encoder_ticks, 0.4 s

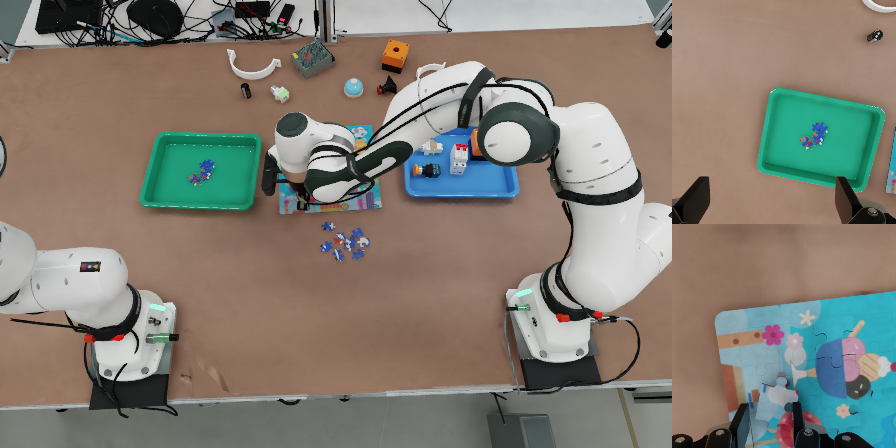R joints 35 53 32 -89 -33 132 -5, 321 88 17, 0 0 -100, 100 -8 0, 35. L joints 3 -3 -9 -91 2 87 -12, 530 491 506, 0 4 -100, 10 -99 -4, 90. Camera -233 9 1076, 41 0 -91, -4 -100 -1
2449,2645,2417,1040,1668,3545,1992,35,2079,2009,1951,1018,2076,3040,1917,90

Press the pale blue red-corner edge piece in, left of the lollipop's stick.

2429,2639,2444,1037,1654,3521,1986,35,2079,2009,1951,1018,2076,3040,1917,90
